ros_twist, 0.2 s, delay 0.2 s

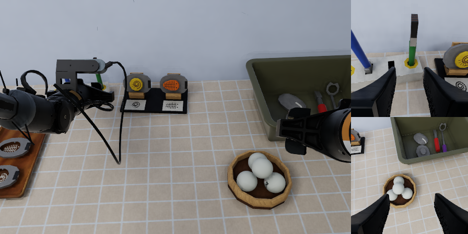R 270 -167 219, 64 -11 -76, -17 -99 -1, 65. L 555 238 74, 89 -6 -46, -6 -100 0, 35. Camera 10 27 525, 70 1 -71, -1 -100 -2

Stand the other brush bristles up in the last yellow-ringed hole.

right_twist: {linear: {x: 0.000, y: 0.000, z: 0.000}, angular: {x: 0.00, y: 0.00, z: 0.00}}
right_gripper: {position: 0.066}
left_twist: {linear: {x: 0.029, y: 0.063, z: 0.008}, angular: {x: 0.02, y: -0.15, z: 0.18}}
left_gripper: {position: 0.036}
